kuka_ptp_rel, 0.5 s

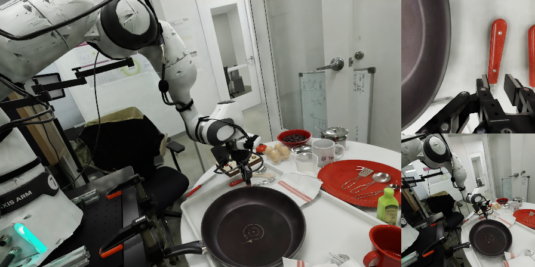R joints 16 69 -3 -96 4 166 25, 582 137 45, 0 -1 -100, 24 97 -1, 26. Camera 259 -473 548, 28 90 -34, 89 -38 -27

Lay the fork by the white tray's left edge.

PTP_REL {A1 -0.46, A2 1.86, A3 0.29, A4 1.54, A5 0.28, A6 0.27, A7 -0.21}
GRIP(25.8)
